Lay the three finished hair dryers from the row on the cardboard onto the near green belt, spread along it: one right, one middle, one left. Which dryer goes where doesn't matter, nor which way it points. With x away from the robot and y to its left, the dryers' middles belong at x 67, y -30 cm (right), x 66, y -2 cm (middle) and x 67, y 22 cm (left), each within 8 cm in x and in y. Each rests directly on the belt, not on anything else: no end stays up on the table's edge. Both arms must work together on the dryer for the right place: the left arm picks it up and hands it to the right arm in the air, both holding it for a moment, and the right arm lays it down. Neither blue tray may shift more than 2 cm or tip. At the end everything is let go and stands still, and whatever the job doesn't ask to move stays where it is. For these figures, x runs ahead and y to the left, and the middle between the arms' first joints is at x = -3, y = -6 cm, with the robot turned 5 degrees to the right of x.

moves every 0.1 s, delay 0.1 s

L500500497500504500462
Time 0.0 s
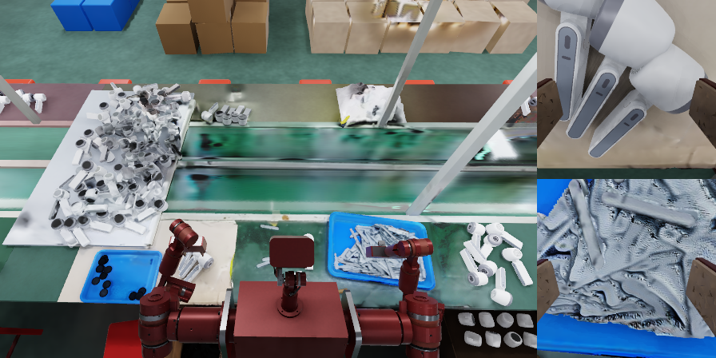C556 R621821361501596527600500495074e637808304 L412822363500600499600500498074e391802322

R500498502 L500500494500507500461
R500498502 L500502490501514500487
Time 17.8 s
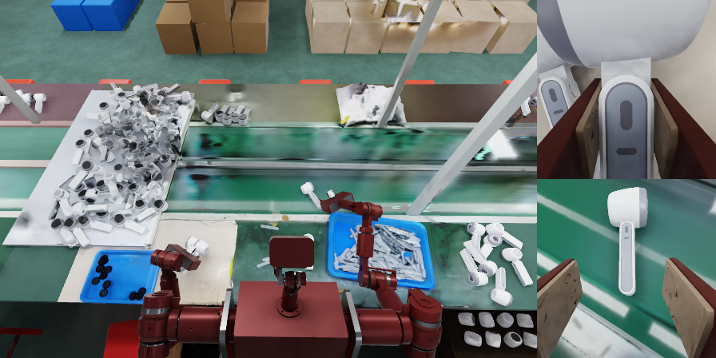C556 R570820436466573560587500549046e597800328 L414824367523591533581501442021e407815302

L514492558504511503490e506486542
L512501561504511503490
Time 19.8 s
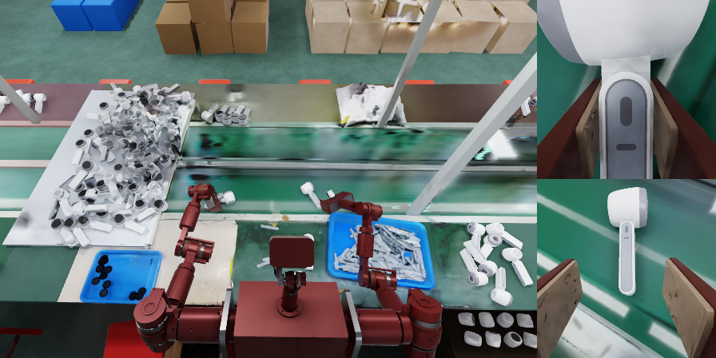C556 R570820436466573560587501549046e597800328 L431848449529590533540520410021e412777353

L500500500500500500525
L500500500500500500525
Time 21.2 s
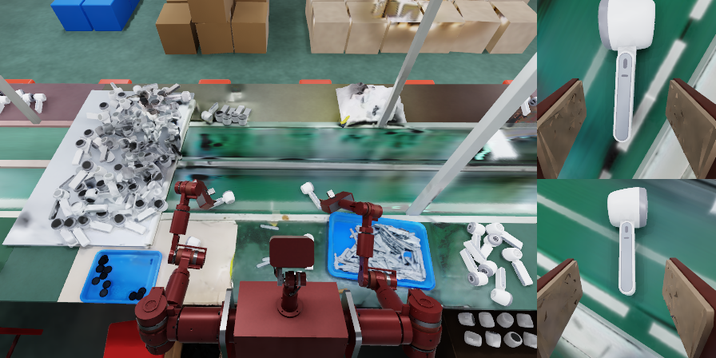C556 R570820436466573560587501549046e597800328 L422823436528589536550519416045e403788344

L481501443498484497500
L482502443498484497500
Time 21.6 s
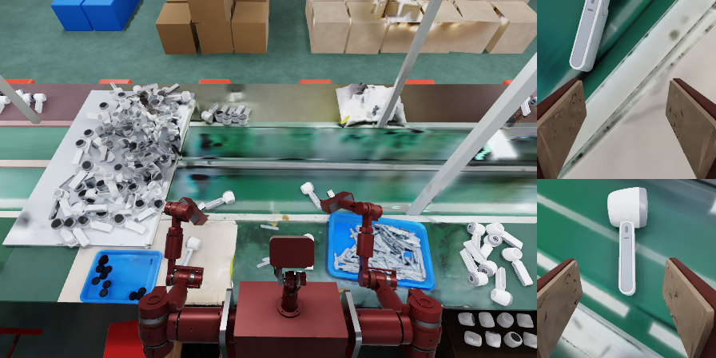C556 R570820436466573560587501549046e597800328 L414823412524589540570512430045e400802327

L482501444498484497500e493521461
L483501443498484497500e494519460
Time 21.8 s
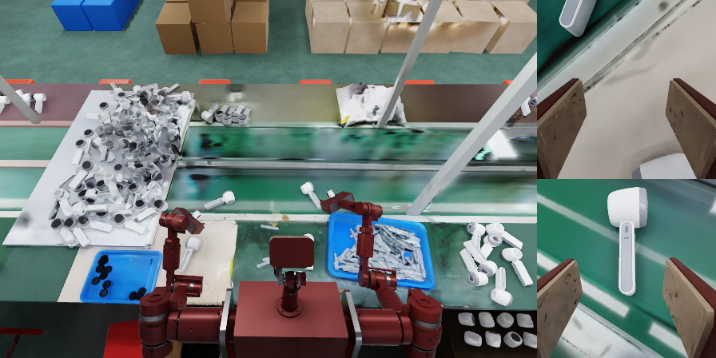C556 R570820436466573560587501549046e597800328 L410823400521589541579510440045e399807318

L483501444497484497500
L483502444497485496500
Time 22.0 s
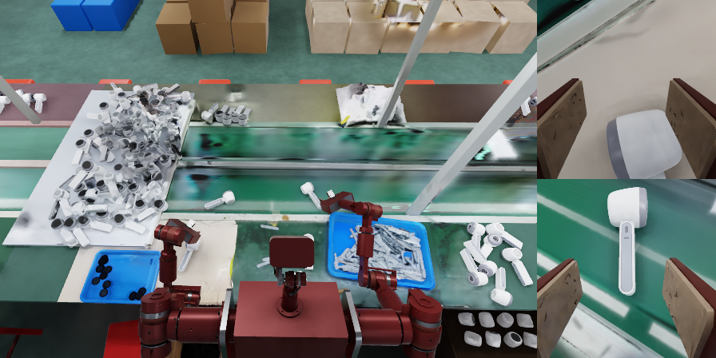C556 R570820436466573560587501549046e597800328 L406822388518589542586506450045e399811310

L484506448498486497500
L485509452498486497500
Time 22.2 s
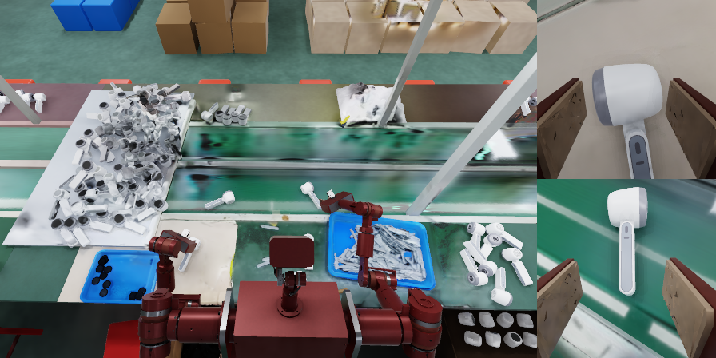C556 R570820436466573560587501549046e597800328 L402823376515589543591504460045e399814302

L490509465498490498500
L494507478499494499500
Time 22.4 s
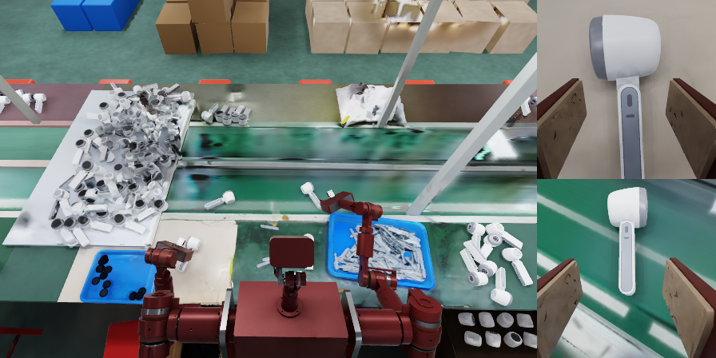C556 R570820436466573560587501549046e597800328 L399825368513590542595501467045e401816295

L497503490
L500501498e498500497
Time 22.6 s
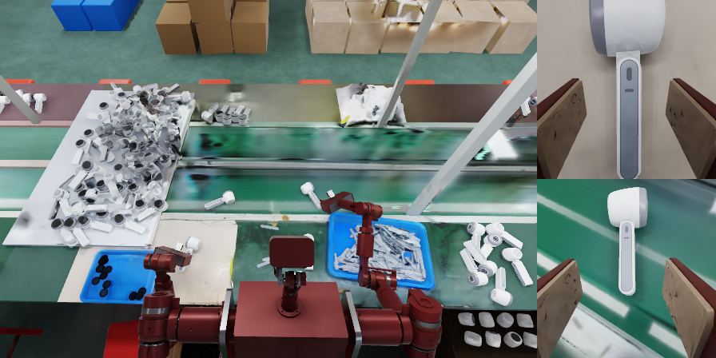C556 R570820436466573560587501549046e597800328 L398826365513590542595501470045e405817294

Le486499494
Le488499495
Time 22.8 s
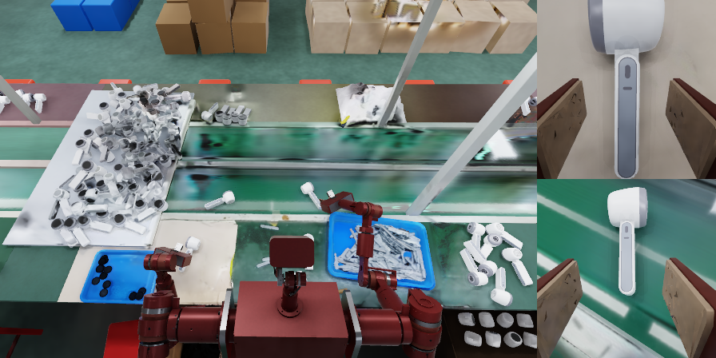C556 R570820436466573560587501549046e597800328 L398826365513590542595500470045e406817294

Le489499495
Le489499496
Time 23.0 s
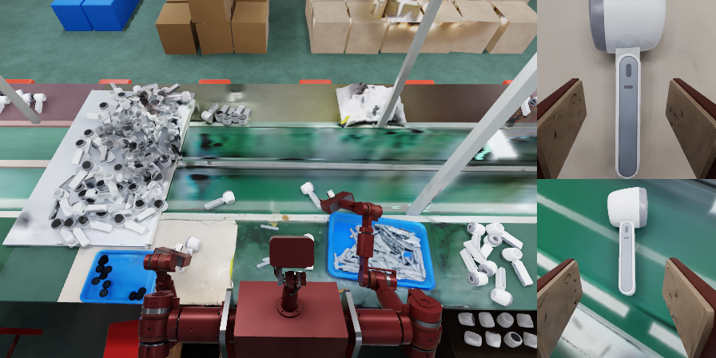C556 R570820436466573560587501549046e597800328 L398826365513590542595500470045e407817293

L501509499504501499500
L502517499509501497500
L502524498509500497500e527506461
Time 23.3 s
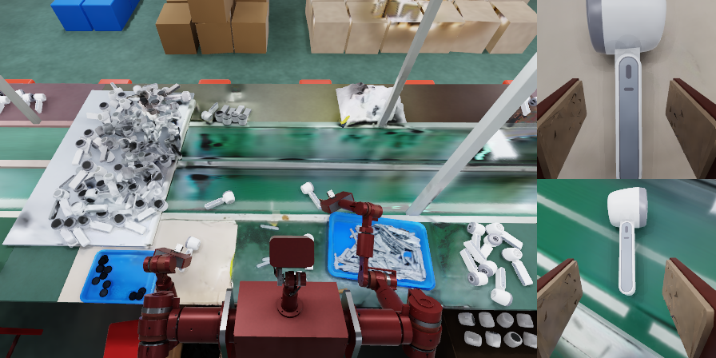C556 R570820436466573560587501549046e597800328 L398830366516587548595500468045e411818288

L501527498507500498500
L501525498505500498500
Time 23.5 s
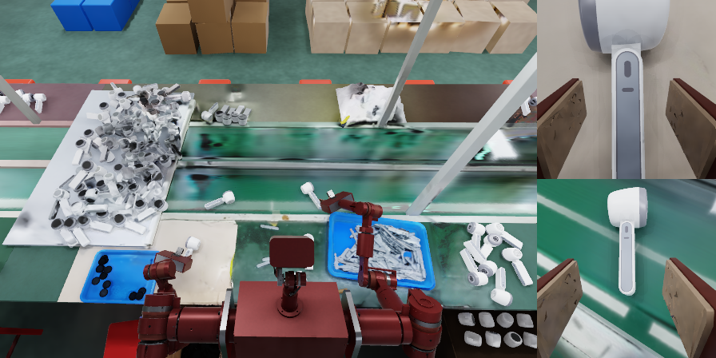C556 R570820436466573560587501549046e597800328 L398833366516584552595501468045e414819282

L501522499504500498500
L501512499502499499460e498499482
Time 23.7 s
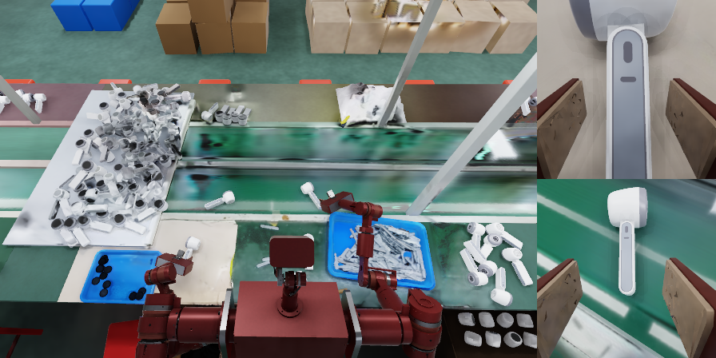C556 R570820436466573560587501549046e597800328 L399840366518581556595501468045e417819274

L500503499500499499460e493499492
L499500499499501500481
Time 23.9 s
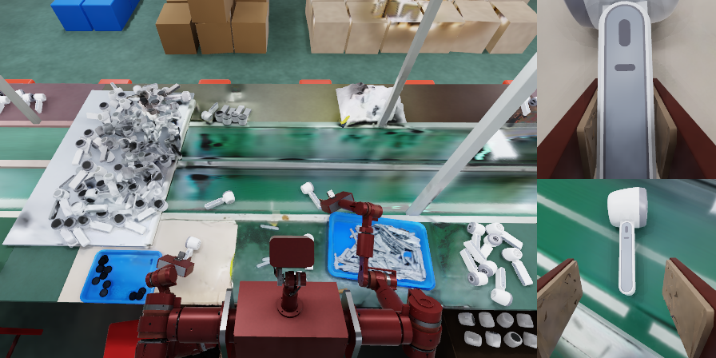C556 R570820436466573560587501549046e597800328 L399841365518581556595500469020e417819272

L500500500500500500481
L500500500500500500481
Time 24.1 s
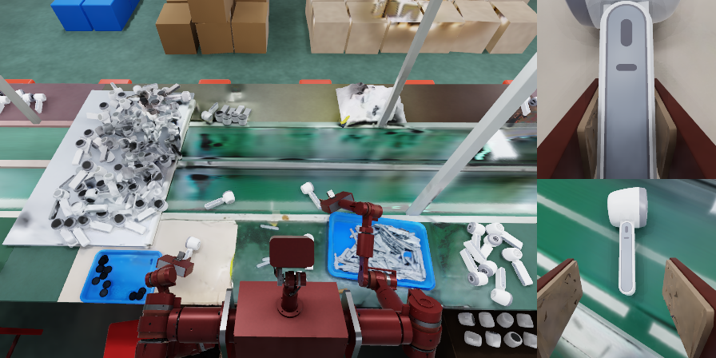C556 R570820436466573560587501549046e597800328 L399841365518581556595500469020e416819272

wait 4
L503492503
L505484505
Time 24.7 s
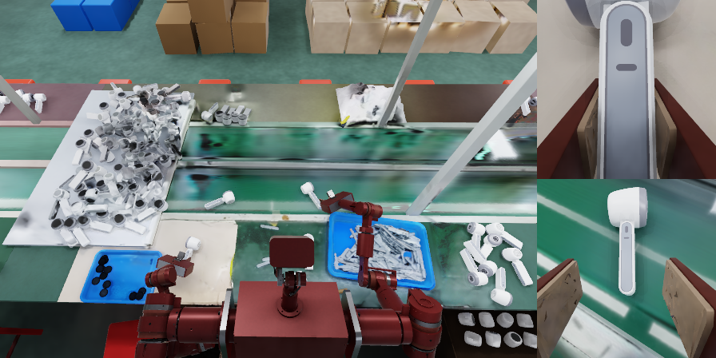C556 R570820436466573560587501549046e597800328 L400840365519581555595500468020e416819273

L514472514
L522463522501501500490e490499538
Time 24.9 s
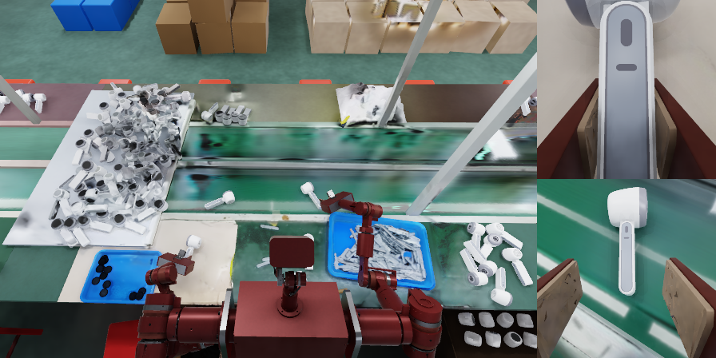C556 R570820436466573560587501549046e597800328 L402834368518582554595499469020e415819279

L531473533501504500490e494497539
L538486539500506501490
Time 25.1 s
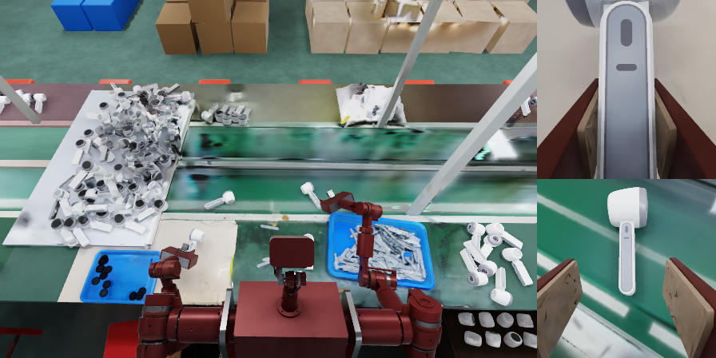C556 R570820436466573560587501549046e597800328 L409828375520581555594500466020e415818287

L542493542501506501490
L543499542501506500490
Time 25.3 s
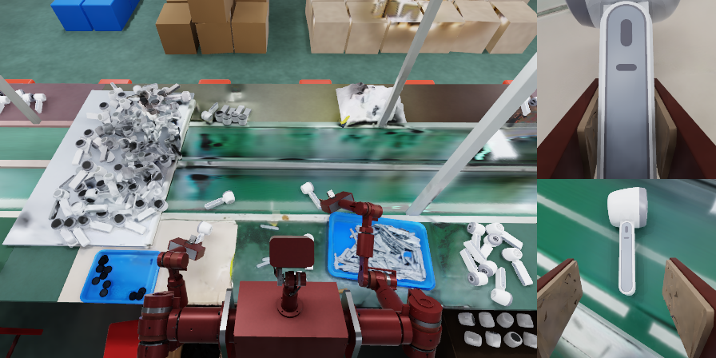C556 R570820436466573560587501549046e597800328 L418826383522581554592501462020e417817295

L543501542500506500490e503492529
L543500542500506500490e499491531
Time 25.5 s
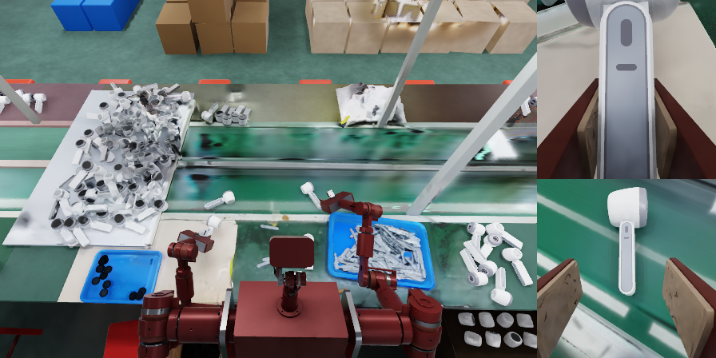C556 R570820436466573560587501549046e597800328 L428827392525581553591500458020e419816301

L542501542500506500490
L543500542500506500490
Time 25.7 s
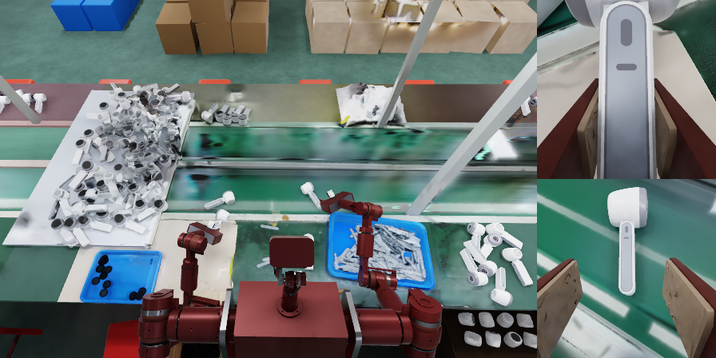C556 R570820436466573560587501549046e597800328 L437828401527581551589500453020e420813308

L543499542501506500490e502485534
L543499543501506500490e498482535
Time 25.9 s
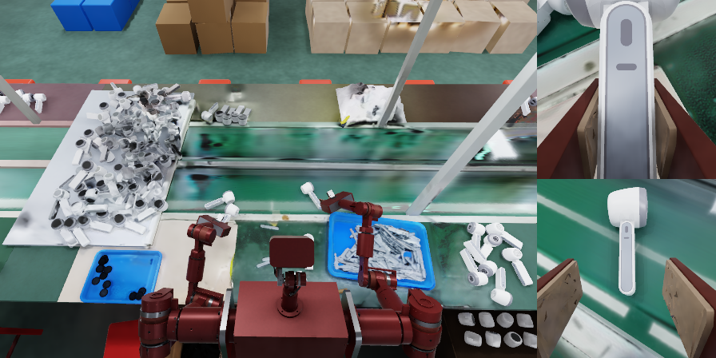C556 R570820436466573560587501549046e597800328 L448828410530581550586500449020e421810316

L542500543500506500490
L542500542500506500490
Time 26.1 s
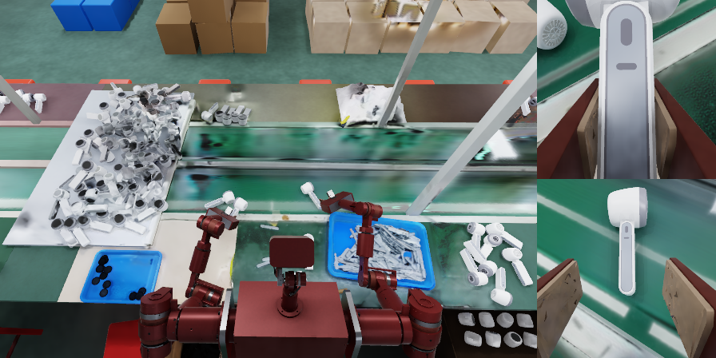C556 R570820436466573560587501549046e597800328 L457828419532581549584500446020e423806323

L543499542500507500490
L544498543501507500490e506467539
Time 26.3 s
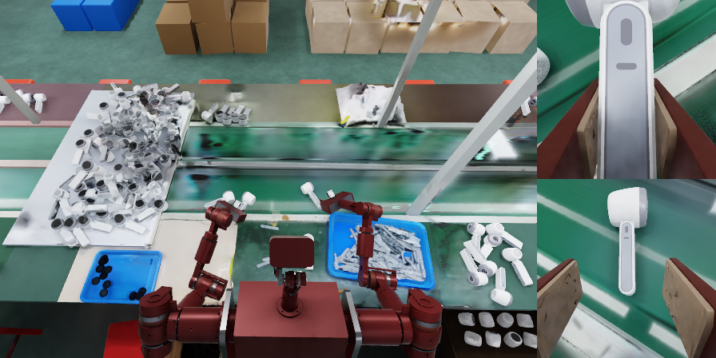C556 R570820436466573560587501549046e597800328 L466829428534582547581500441020e426800331

L543500542501506500490e506463538
L540504542500505500490
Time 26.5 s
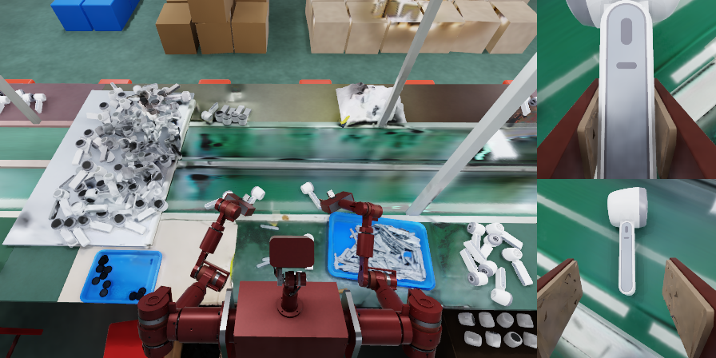C556 R570820436466573560587501549046e597800328 L476830437536581545578500437020e429792339

L530519531500503500490
L520534519501502500490
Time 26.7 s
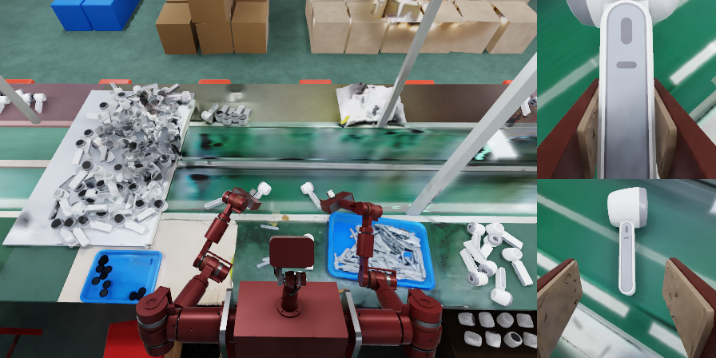C556 R570820436466573560587501549046e597800328 L484832445538580545576500435020e432786344

L510536510
L505530505e505489506
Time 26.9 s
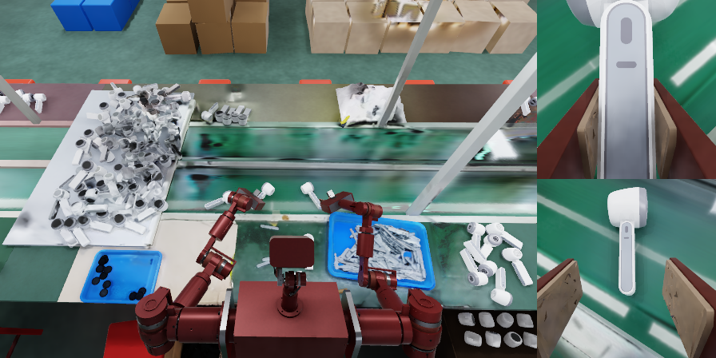C556 R570820436466573560587501549046e597800328 L486842447538581544576501434020e435783346

L503522502e502491505
L500515501
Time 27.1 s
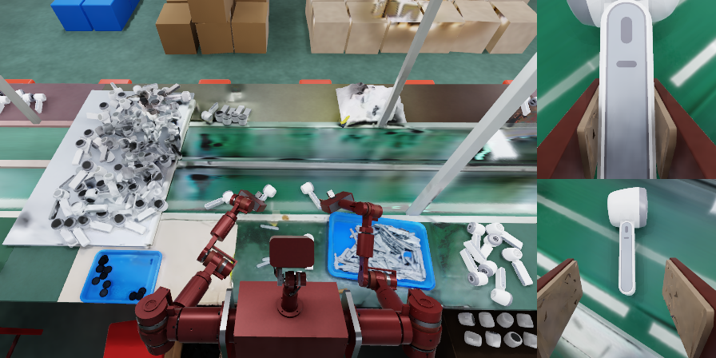C556 R570820436466573560587501549046e597800328 L487848447538581544575500434020e436781347

L500507501
hold
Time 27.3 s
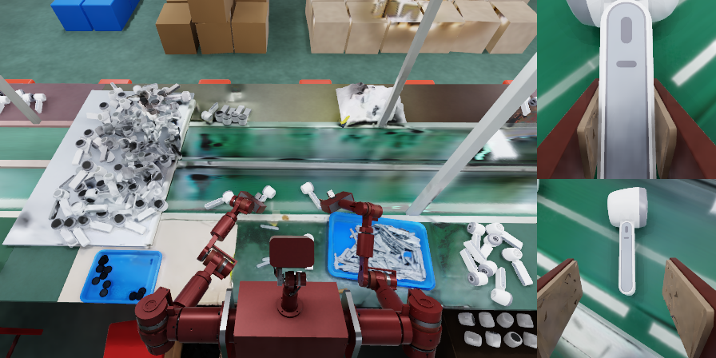C556 R570820436466573560587501549046e597800328 L487849447538581544576500434020e436781347

hold
hold
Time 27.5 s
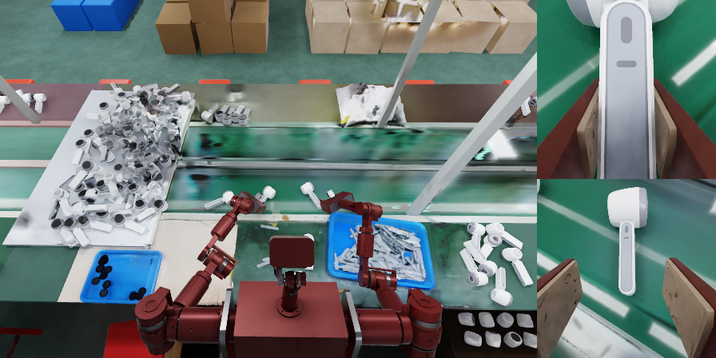C556 R570820436466573560587501549046e597800328 L487849447538581545575500434020e436780347

hold
L500499500500500500526
L500500500500500500526
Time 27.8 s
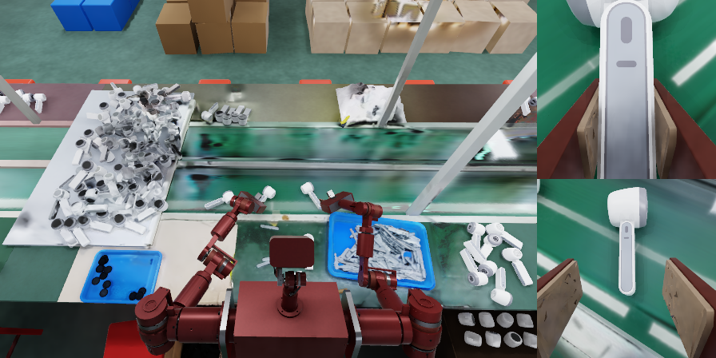C556 R570820436466573560587501549046e597800328 L487849447538581545575500434033e436780347

L499501500500500500512
hold
